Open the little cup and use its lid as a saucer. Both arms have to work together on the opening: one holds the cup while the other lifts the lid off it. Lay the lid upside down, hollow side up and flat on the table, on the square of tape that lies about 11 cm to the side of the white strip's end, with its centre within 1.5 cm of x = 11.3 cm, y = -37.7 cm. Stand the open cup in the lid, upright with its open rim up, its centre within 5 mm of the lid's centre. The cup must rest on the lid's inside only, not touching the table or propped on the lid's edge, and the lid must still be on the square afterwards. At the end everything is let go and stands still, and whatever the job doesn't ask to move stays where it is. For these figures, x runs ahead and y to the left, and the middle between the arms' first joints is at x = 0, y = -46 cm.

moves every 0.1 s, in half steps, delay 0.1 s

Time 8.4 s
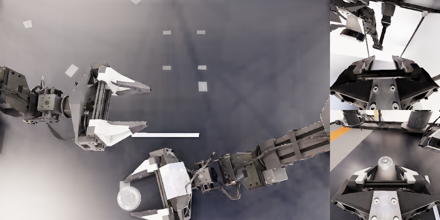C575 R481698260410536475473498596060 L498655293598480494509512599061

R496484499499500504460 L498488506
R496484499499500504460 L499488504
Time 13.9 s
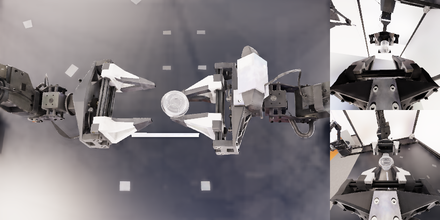C575 R504657297403524502505511599031 L501652294597477495508511599061

R498510499 L556516496
R498510499 L553514491
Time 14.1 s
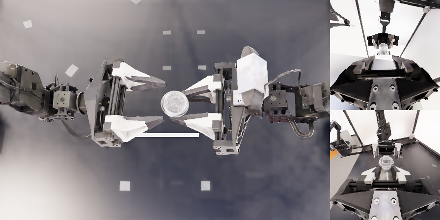C575 R504657297403524502505511599031 L506652295597477495508511599061

R497508497 L533514489
R498510499 L515512492
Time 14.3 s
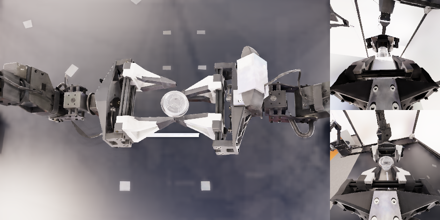C575 R504657297403524502504511599031 L510653295597477495508511599061

R499510498 L506510495
R499510498 L504510495
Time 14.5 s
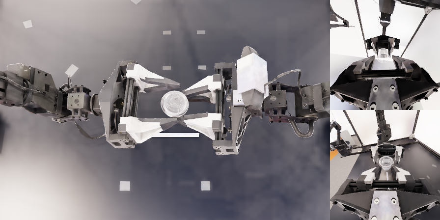C575 R504657297403524502504511599031 L511653295597477495508511599061

R498510499 L504510495
R498508499 L504510495
R499510498 L504508495
R499510498 L504508495
R498510499 L504510495
R498510499 L504510495
R499510498 L504510495
R498508499 L504510495
R498510499 L502508494
R498510499 L504510495
R498510499 L502510494
R498508499 L502510494
R498510499 L502510492
R498508499 L502510494
R500510500 L502510494
R498510499 L502510492
R498508499 L502508494
R499510498 L502508492
R498508499 L504510495
R498510499 L503506497
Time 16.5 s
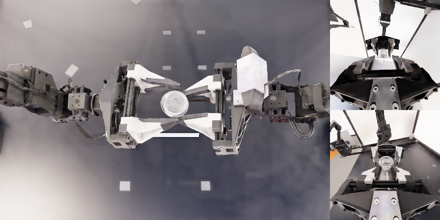C575 R504657297403524502505511599030 L511654295597478495508511599061

R499510498 L502506494
R498508499 L501506496
R499510498 L501504496500502500460
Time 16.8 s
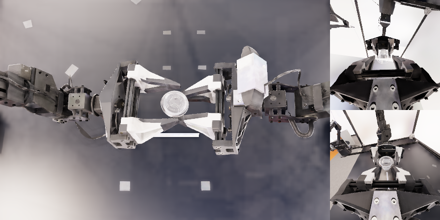C575 R504657297403524502505511599030 L511654295597478495508511599061

R499510498 L501506496499502502460
R498510499 L502504499499500502460
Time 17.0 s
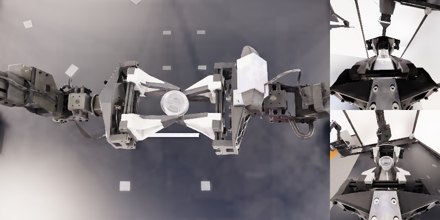C575 R504657297403524502505511599030 L511654294597478495508511599046

R498510499 L502506499499500502460
R499508498 L501506498499502502460
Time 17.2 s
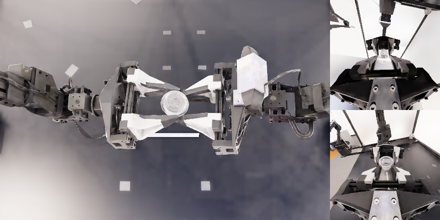C575 R504657297403525502505511599030 L511654294597478495508511599046

R499508498 L502504499500502500460
R499510498 L501506496
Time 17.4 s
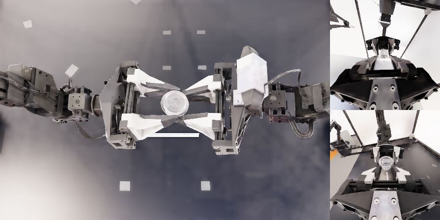C575 R504657297403525502505511599030 L511654294597478494508511599046

R498508499 L501504496
R498508499 L501504496
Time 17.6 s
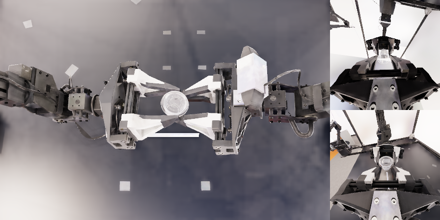C575 R504657297403525502505511599030 L511654294597478494508511599046

R498508499 L502504499
R499508498 L502504499
R499508498 L502506499
R499512498 L502500499
R499516498 L502496499
R499520498 L502488501
R499522496 L500480500
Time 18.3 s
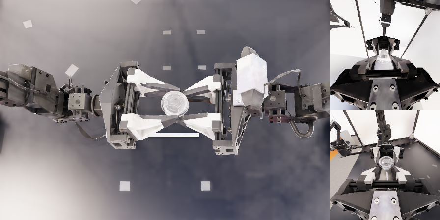C575 R503658297403524502505511599030 L511654294597478494508511599046

R499528496 L499474502
R502536494 L499466504
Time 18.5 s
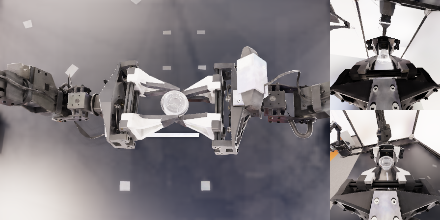C575 R503657297403523502505512599030 L511654294598479494508511599046

R507544492 L497458503
R511548491502498494490 L496456505
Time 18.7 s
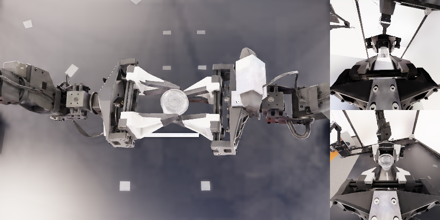C575 R503659297403523502505512599030 L511651294598479494509511599046

R520556498504500495490 L484468510476504503490
R530566505504502493490 L472478517451510508490
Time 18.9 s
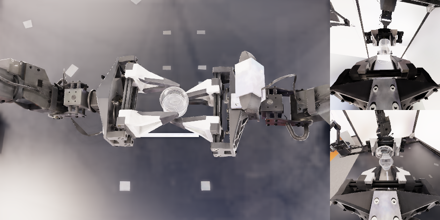C575 R504663297403523502505512599030 L510647294597478493510515598046

R531570509507502492490 L460486521429516514490
R529568515507502492490 L454494526418518517490
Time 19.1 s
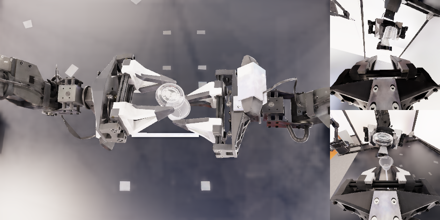C575 R505666297403524503506511599030 L508645295598479493513531594046

R521568521507504490490 L456504528414512520490
R515568527509504490490 L458512529414506522490
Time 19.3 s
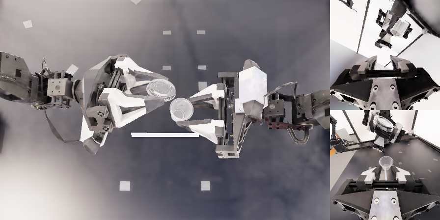C575 R507670298403525504506509599030 L504643296598482492516556581046

R508570530509504490490 L460526530411498523490
R500570534509504490490 L462534535409490525490
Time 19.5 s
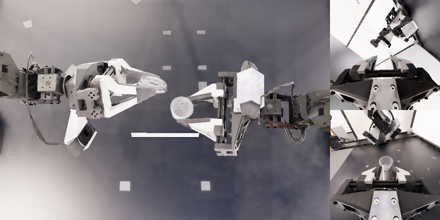C575 R507676301404527506508506599030 L500643298599489496512581557046

R495568536510506488490 L465542533408486522490
R488562538509506490490 L467548534406482520490
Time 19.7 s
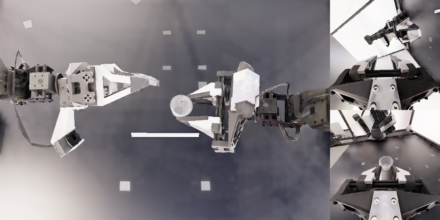C575 R507681303405529508509504599030 L498645300600493500506592538046

R488558534509504492490 L468554530405482515490
R488554532509504492490 L469556526407482511490
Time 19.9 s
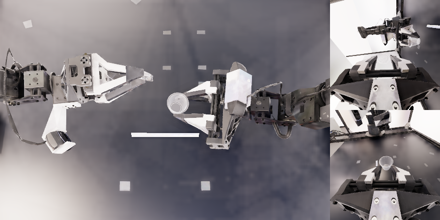C575 R505685306405531510511502599030 L495647304600500507500600509046

R491548522506502494490 L472566525405480509490
R495544515504502495490 L472574525406478507490
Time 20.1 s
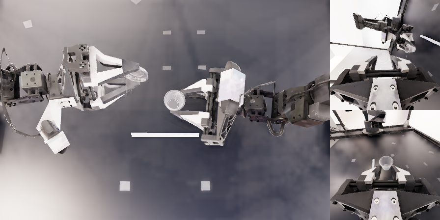C575 R504689309406532512512500599030 L493650306599505512498598479046

R500540506 L472586525406476505490
R501534502 L471596527408474506490
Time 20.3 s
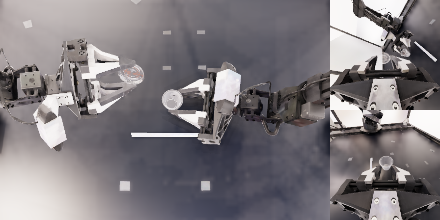C575 R503693310407534512513499599030 L491657310598511516500583445046

R504532501 L473604527409472504490
R506530500 L472610529410470502490
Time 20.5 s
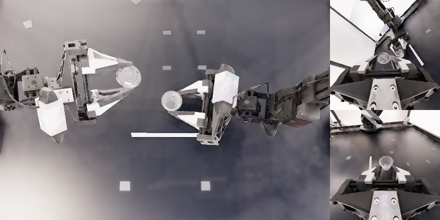C575 R503695310407534512513499599030 L490662312597515519504569428046

R506522502 L473618525410468500490
R506520502 L473624525413466498490
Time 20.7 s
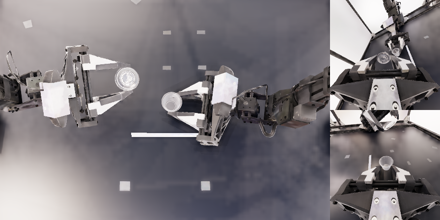C575 R503697310407534512513499599030 L488671315595521523511545411046

R504512501 L476606518430472497490
R506510500 L478586516448478499490
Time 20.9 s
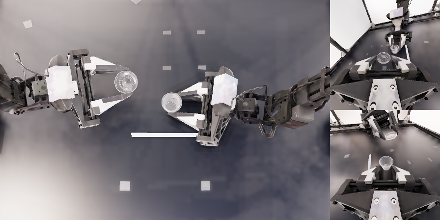C575 R503698310407533513513499599030 L486680318593526526521519404046

R506508502 L486552510472488502490
R506508502 L491526508489494503490
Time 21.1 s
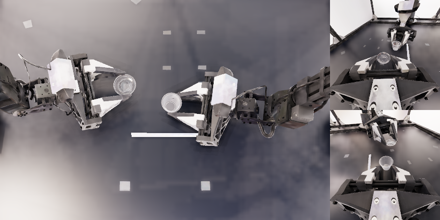C575 R503698310407533513513499599030 L485687320591530528527505404046

R506508502 L495512503
R506510502 L495510503
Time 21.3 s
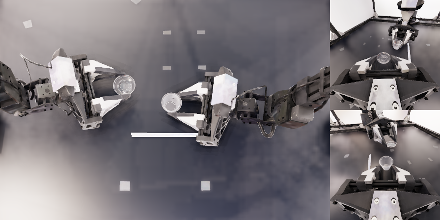C575 R503698310407533513513499599030 L485688320591530528528503404046

R506508502 L495508503
R508508500 L496508501
R506508500 L495508503
R506508502 L496508501
R508510500 L496508501
R508510500 L496508501
R506508502 L496508501
R508508500 L496508501
R506508502 L496508501
R508508500 L496508501
R508508500 L496508501
R506510500 L496508501
R508508500 L496508501
R506508500 L496508501
R506508500 L496508501
R508508500 L496508501
R506506502 L496508501
R508510500 L496508501
R506508500 L496506501
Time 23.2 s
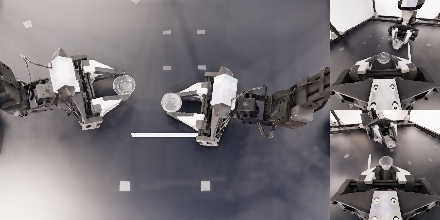C575 R503698310407533513513499599030 L484688320591531528528503404046

R508508500 L498504501
R508508500 L498506501
R506508500502500499530 L501510509
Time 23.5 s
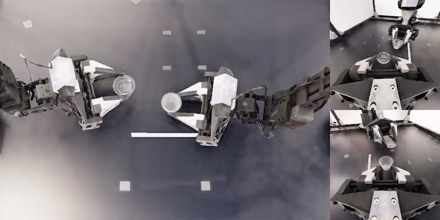C575 R503698310407533513513499599030 L484689320591531528528503404046

R506508500502500499530 L507516517
R506508500502500499525 L505520516
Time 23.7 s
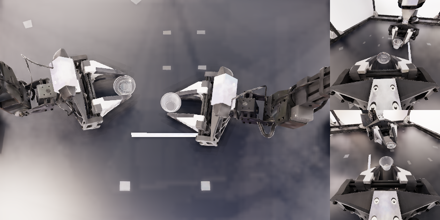C575 R503698310406533513513499599044 L485690321591531528528503404046

R507508498501498496507 L503522511
R500484500 L501520504
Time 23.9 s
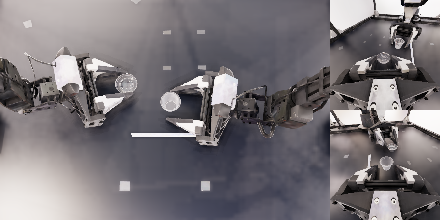C575 R503698310406533513513498599059 L485691322591531528529503404046

R496462501 L499518502
R495464503 L499514502
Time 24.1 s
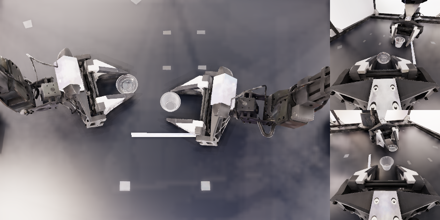C575 R503697310407534512513498599059 L485693322591531528529503404046

R499480504 L499512502
R503494503 L499506502
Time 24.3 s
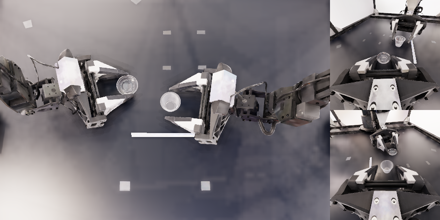C575 R502694310407534512513498599059 L486694322591531528529503404046

R503496505
R503496503
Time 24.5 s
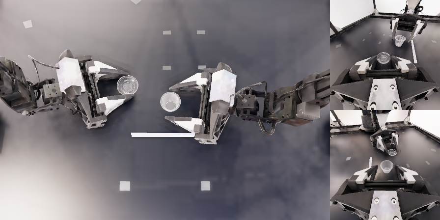C575 R502694310407534512512498599059 L486694322591531528529503404046

R502496501
R503496503 L498504501
R503496503
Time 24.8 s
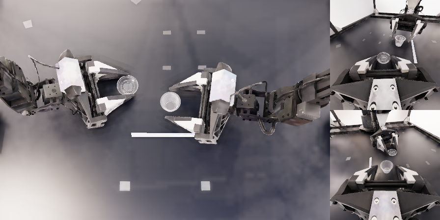C575 R502694310407535512512498599059 L486695322591531528529503404046

R503496503
hold
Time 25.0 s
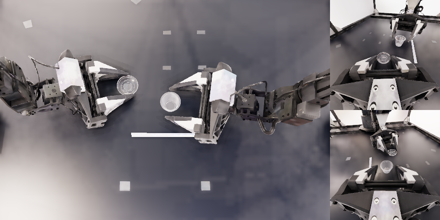C575 R502693310407534512512498599059 L486694322591531528529503404046

R502496501
hold
R503498503
R503498503
R502496501
hold
R503498503
R504498501
hold
R503498503
R503498503
R502496501
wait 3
R503498503
hold
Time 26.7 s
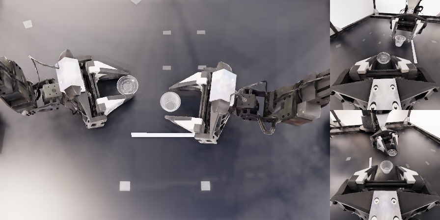C575 R502693310407534512512498599059 L486694322591531528529503404046

hold
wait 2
R504500501502500501460 L498500499500500500515
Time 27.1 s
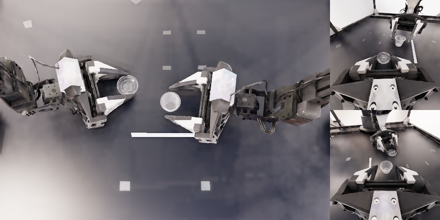C575 R502693310407534512513498599059 L486694322591531528529503404046

R502500499502500501460 L498500499500500500515
R502500499500500500460 L498500499500500500513
